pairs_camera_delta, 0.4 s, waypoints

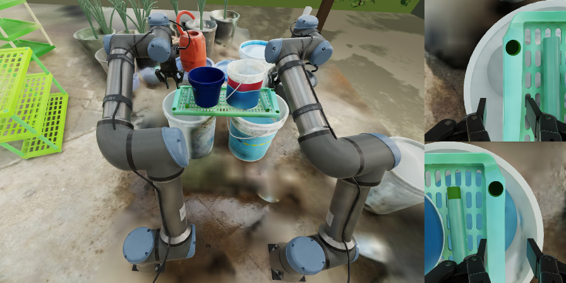R 346 -268 915, -1 54 84, 100 4 -1, 45. L -203 -284 922, -1 54 84, 100 3 -1, 45. Camera 976, 3 -64 -77

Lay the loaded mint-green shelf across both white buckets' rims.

R: position x=+13 y=-11 z=-16 rotation rx=-0.3 ry=+0.1 rz=+0.0 grip=+1 | L: position x=-13 y=-12 z=-17 rotation rx=-0.1 ry=-0.4 rz=+0.2 grip=-1
